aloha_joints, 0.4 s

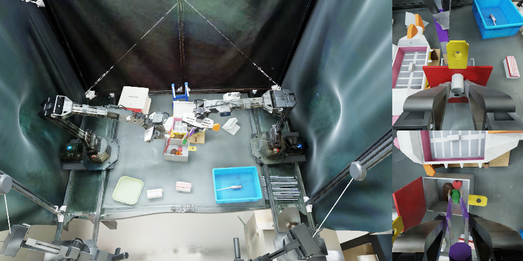R joints -2 1 7 -2 63 98, 12 -33 197, 4 31 -95, -14 -94 -32, 22. L joints 5 -21 43 -21 23 27, 3 94 183, -9 -72 -69, -99 13 0, 18. Camera -690 -14 1340, 53 -3 -85, -4 -100 1
[0.080, -0.363, 0.749, -0.358, 0.408, 0.476, 0.29, -0.037, 0.011, 0.124, -0.028, 1.094, 1.705, 0.37]

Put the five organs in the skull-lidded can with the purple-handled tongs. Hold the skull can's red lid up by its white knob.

[0.080, -0.363, 0.749, -0.358, 0.408, 0.476, 0.22, -0.016, 0.066, 0.199, -0.039, 0.928, 1.727, 0.19]
